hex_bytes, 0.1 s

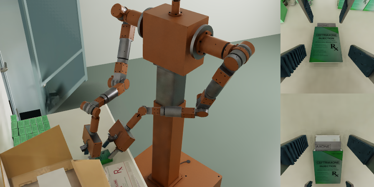R -268 1253 1235, -20 98 -9, -43 0 90, 78. L -174 1251 1283, -64 70 -30, -43 -1 90, 83. Base. Camera 1303, 0 56 83, 100 0 0

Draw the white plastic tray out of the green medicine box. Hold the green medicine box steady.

7FE8008118008008001C17E97F68128067F7806110800800800
